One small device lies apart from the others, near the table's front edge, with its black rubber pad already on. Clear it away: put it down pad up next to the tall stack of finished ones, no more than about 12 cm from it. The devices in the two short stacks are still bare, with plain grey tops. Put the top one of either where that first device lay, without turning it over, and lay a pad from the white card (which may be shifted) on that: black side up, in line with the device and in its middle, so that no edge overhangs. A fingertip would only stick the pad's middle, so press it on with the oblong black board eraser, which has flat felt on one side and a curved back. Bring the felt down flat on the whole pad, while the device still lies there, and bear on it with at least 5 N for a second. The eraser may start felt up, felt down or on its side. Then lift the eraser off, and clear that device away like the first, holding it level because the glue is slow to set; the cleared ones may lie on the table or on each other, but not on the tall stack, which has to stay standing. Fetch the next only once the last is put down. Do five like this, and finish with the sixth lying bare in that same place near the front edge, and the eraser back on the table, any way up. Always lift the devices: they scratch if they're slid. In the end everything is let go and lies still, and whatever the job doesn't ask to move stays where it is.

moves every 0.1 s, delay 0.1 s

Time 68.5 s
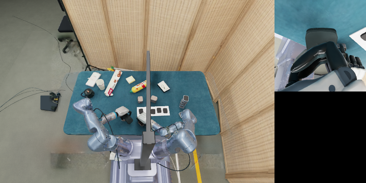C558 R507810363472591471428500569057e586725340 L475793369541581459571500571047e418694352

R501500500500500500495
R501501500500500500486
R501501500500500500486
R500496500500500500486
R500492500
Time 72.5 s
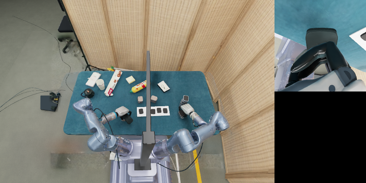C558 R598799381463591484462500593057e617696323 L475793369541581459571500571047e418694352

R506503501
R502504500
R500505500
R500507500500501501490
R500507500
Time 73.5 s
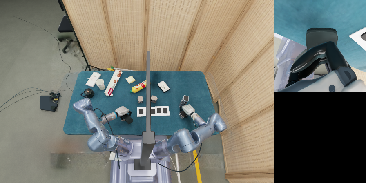C558 R602804382462591485464501593057e616701322 L475793369541581459571500571047e418694352

hold
hold
hold
hold
hold
R500500500500500500514
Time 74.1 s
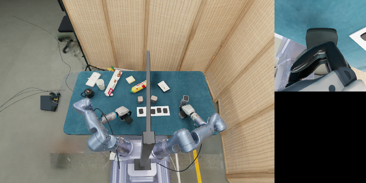C558 R601804382462591485464500593057e616701322 L475793369541581459571500571047e418694352

hold
R500500500500500500516
R500500500500500500510
R500496500500500500509
R500491500500500500507
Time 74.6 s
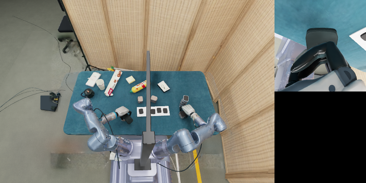C558 R601804382462591485464500593067e617699322 L475793369541581459571500571047e418694352

R501481501500500499505
R501473502
R492475498501501501500
R483481494500502502500
R472487497499503503500
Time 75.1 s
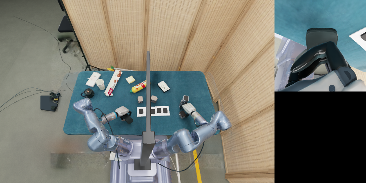C558 R599795380462591485464500593069e618692322 L475793369541581459571500571047e418694352

R468490504499503503500
R463491506499503504500
R478494504
R478496506499502502500
R472496509499503502500
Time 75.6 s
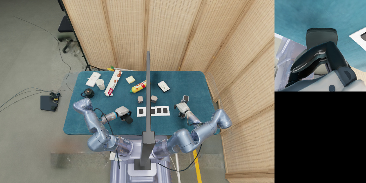C558 R585791381458590485468500595069e617689324 L475793369541581459571500571047e418694352

R460495511500503505500
R474497507500502503500
R475497508499502503500
R470497511499502502500
R461496512500502504500
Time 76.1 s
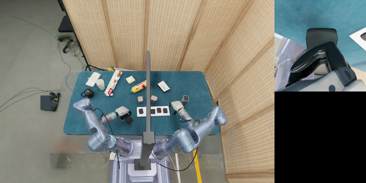C558 R570789386454588486472500596069e613691330 L475793369541581459571500571047e418694352

R474498508500502503500
R475499509499502503500
R470499512499502503500
R462497513500502504500
R475498508500502502500
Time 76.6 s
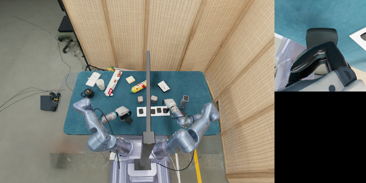C558 R555789391450586488476500597069e607696338 L475793369541581459571500571047e418694352

R475499509499502502500
R470500513499502503500
R463498515500502504500
R476499509
R476499510500502502500
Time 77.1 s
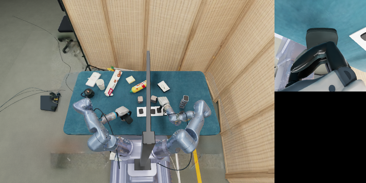C558 R541789396446583489479500598069e598700345 L475793369541581459571500571047e418694352

R472500514499503502500
R464499516499502504500
R476500510
R477501510500501502500
R471502515500502502500
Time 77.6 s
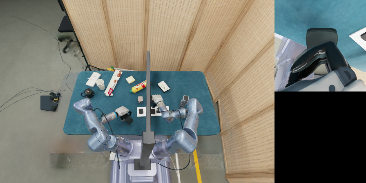C558 R530790402442581490484500599069e588704350 L475793369541581459571500571047e418694352

R464500517500502503500
R476500510
R477502511499502502500
R473504517499503503500
R467503517500502504500
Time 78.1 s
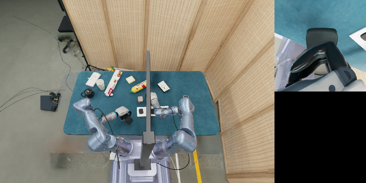C558 R518790410439579493488500599069e578707353 L475793369541581459571500571046e418694352

R477502511
R483503511499501502500
R485504513
R486504512
R487503509500500502500
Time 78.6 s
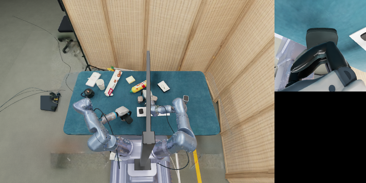C558 R507793417437577494490500600069e568710354 L475793369541581459571500571046e418694352

R490503507
R492502505
R494502504500500501500
R497503505
R497504504
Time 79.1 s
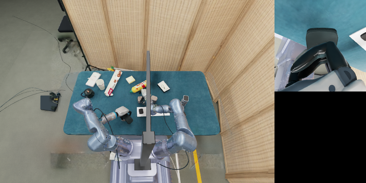C558 R505794420435576495492500600069e564712353 L475793369541581459571500571046e418694352

R497503504
R497503502
R497503500
R497502499
R498500499
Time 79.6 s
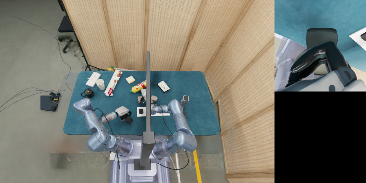C558 R505796422435576495491500600069e563714353 L475793369541581459571500571046e418694352

hold
hold
R499508500500501500500
R499518500
R498521498
R499519498
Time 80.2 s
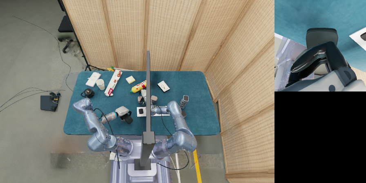C558 R504801422435576496492499600069e561717351 L475793369541581459571500571046e418694352

R500513499499500500493
R500509498499500500493
R500504499500500500483
R500502499500499500485
R500501500500500500484
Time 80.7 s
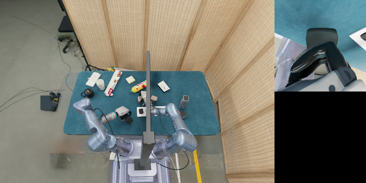C558 R505805422435576495492500600057e559720350 L475793369541581459571500571046e418694352

R500501500500500500486e497496502
R500497499500500500486e499492505
R500492499499499499486
R501482495500497500490
R502474491501495501490
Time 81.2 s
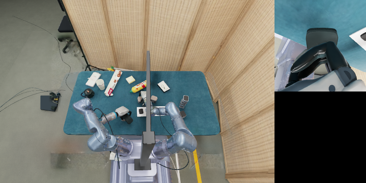C558 R504802420435575493490501599057e561717351 L475793369541581459571500571046e418694352

R504482479501492500490
R505490471501490500490
R504495465500489500490
R504495479500493500490
R504498479500493500490
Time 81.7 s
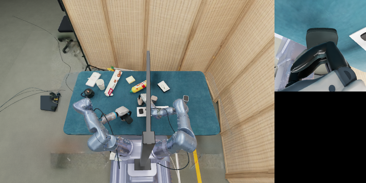C558 R505796406436575482474500597057e573711353 L475793369541581459571500571046e418694352

R504499472500490500490
R504501464500488500490
R504500476500492500490
R503502476500493500490
R503503470500490500490
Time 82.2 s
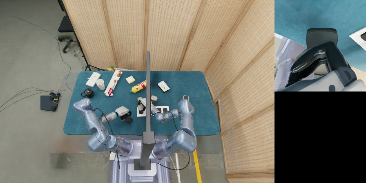C558 R506796393440575473458500591057e581710351 L475793369541581459571500571046e418694352

R503505463500488500490
R504503476500492499490
R503505476500492500490
R503507471500490500490
R504510463499489499490
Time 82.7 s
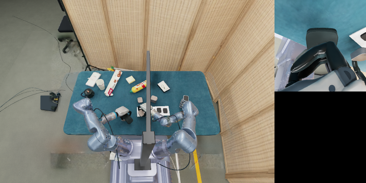C558 R507798377446576462442499582057e586711348 L475793369541581459571500571046e418694352

R503506475499492500490
R503509481499493500490
R503512483500493500490
R503513482500494500490
R501510484500495500490
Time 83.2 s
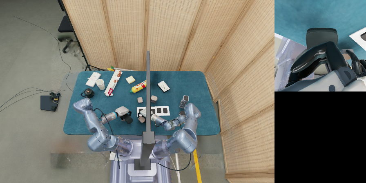C558 R507803366452576456432499573057e589713345 L475793369541581459571500571046e418694352

R501508488499496500490
R501506492499497500490
R501507496
R501508498
R501508498499499500490
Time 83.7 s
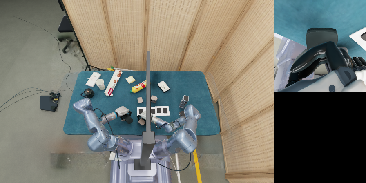C558 R508806363454576454428499570057e590715344 L475793369541581459571500571046e418694352

R501508498
R501506498
R500505498
R500505499
R501504498
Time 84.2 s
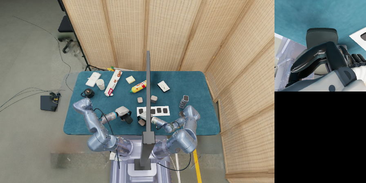C558 R508809363454576453428499569057e589717343 L475793369541581459571500571046e418694352

R501503498
R500502499
hold
hold
hold
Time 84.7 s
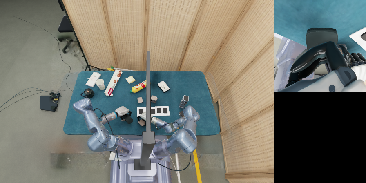C558 R508809363454576453428499569057e589718343 L475793369541581459571500571046e418694352

R500501499500500500514
hold
R500500500500500500516
R501500500500500499510
R501495500500500499509
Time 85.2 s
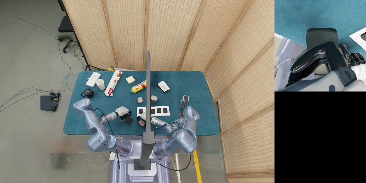C558 R508809363455576453428500569066e589717344 L475793369541581459571500571046e418694352

R500490500500500500507
R500484502500500500505
R500480502
R507479507500504500495
R513479511500509500495
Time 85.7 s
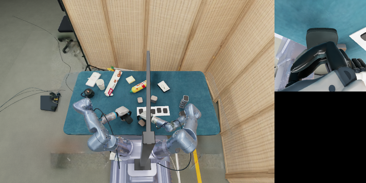C558 R508803362455575452428501569069e590713345 L475793369541581459571500571046e418694352

R522484518501512500500
R527490521500514501500
R527494521500513500500
R526495521500512500500
R528497522500513500500
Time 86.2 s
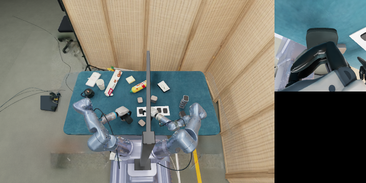C558 R520797372445575464445500583069e597708343 L475793369541581459571500571046e418694352

R528498521500513499500
R528499521500513499500
R529500522500514500500
R528501521500513500500
R528502521501513500500
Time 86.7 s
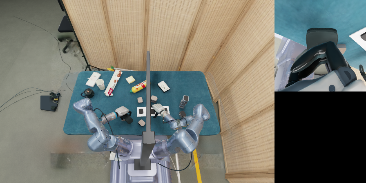C558 R532797381439575476463501593069e600707341 L475793369541581459571500571046e418694352

R528503522501513500500
R526504520500512499500
R514502511500507500500
R511504508500506500500
R512507508500506500500
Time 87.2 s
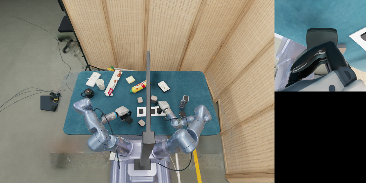C558 R543798390436576488481500598069e602708339 L475793369541581459571500571046e418694352

R513507509500506500500
R510505507499505500500
R507504506499505500500
R504503503
R502504502
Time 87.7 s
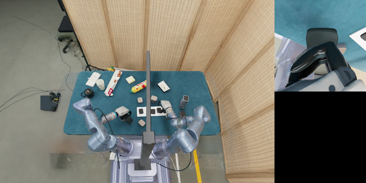C558 R548801394435575493490500599069e601710338 L475793369541581459571500571046e418694352

R502505502500502500500
R502507501
R501506500500502500500
R501505500
R500504499
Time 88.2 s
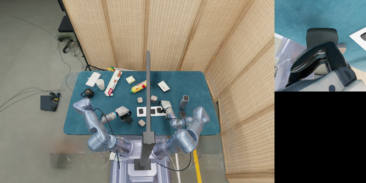C558 R549803395435575495492500600069e600712338 L475793369541581459571500571046e418694352

R501503500
hold
hold
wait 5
R500508500
R500516500
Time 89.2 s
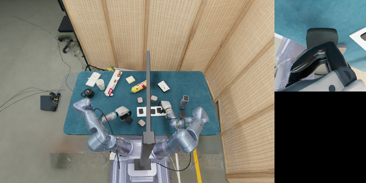C558 R549805395435575495493500600069e600714337 L475793369541581459571500571046e418694352

R499516499
R499512499
R500506499
R500503499
R500502500500500500485
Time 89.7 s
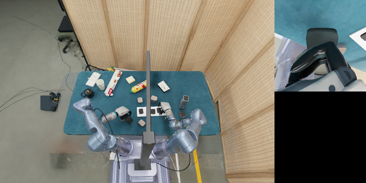C558 R549810395435575495493500600069e598717337 L475793369541581459571500571046e418694352

R500501500500500500485
R500500500500500500477
R500500500500500500482
R500500500500500500487
R500500500500500500487
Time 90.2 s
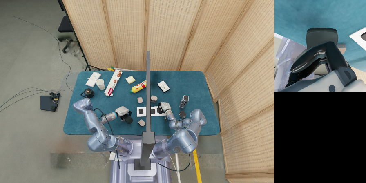C558 R549810395435575495493500600050e598717337 L475793369541581459571500571046e418694352

R500501500500500500487
hold
R500496500
R500491499
R498481498500497500490
R495474497501494500490
R485478491501490500490
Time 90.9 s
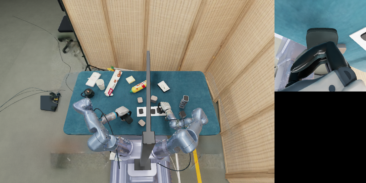C558 R548804393435575492489501599050e600714338 L475793369541581459571500571046e418694352

R476485484501487500490
R475489481500487500490
R475492481500488500490
R474494481500487499490
R473495481500487500490
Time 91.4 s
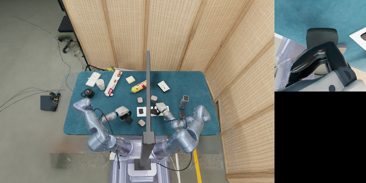C558 R535799383438575478467501594050e600709340 L475793369541581459571500571046e418694352

R473496481501487500490
R473498479501487500490
R472499478500487500490
R472501479500487500490
R471502479500486500490
